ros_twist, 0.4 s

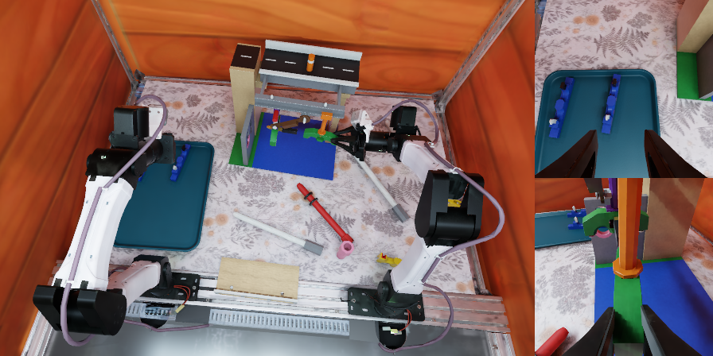R 421 -146 169, 22 94 -28, 97 -23 0, 18. L 308 305 253, 69 0 -72, 0 -100 0, 34. Camera -135 19 940, 47 2 -88, 8 -100 2

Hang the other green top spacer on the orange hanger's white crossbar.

right_twist: {linear: {x: -0.019, y: 0.004, z: 0.005}, angular: {x: 0.03, y: 0.02, z: -0.45}}
right_gripper: {position: 0.000}
left_twist: {linear: {x: 0.000, y: 0.000, z: 0.000}, angular: {x: 0.00, y: 0.00, z: 0.00}}
left_gripper: {position: 0.035}
